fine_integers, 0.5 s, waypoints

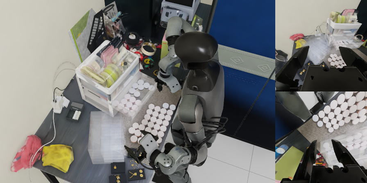R 158 -52 154, 0 -1 -100, 54 84 -1, 39. L 157 277 231, 90 -36 -24, -36 -93 5, 82. Camera -49 713 1239, 23 -53 -82, -91 -40 0
15793,-5225,15418,-8830,-30143,110,3896,15714,27693,23081,22514,-3785,17477,8176

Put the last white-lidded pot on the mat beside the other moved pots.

25453,-1912,17635,-8289,-32359,873,3950,15713,27685,23091,22515,-3798,17477,8180
